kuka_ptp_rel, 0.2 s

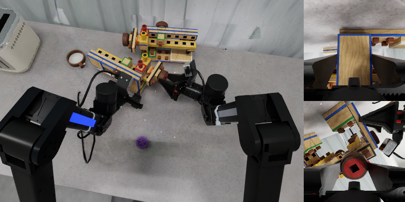R joints 11 140 66 65 -55 23, 475 -20 131, 41 91 -9, -75 39 53, 51. L joints -15 125 48 47 8 6, 460 103 63, 76 -35 -54, 42 91 0, 63. Camera 134 1 757, 37 3 -93, 8 -100 0

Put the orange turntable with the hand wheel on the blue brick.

R: PTP_REL {A1 0.17, A2 3.80, A3 1.23, A4 7.99, A5 -0.22, A6 4.13}
R: GRIP(11.1)
L: PTP_REL {A1 0.09, A2 -0.02, A3 -0.04, A4 0.02, A5 0.08, A6 0.05}
L: GRIP(22.5)
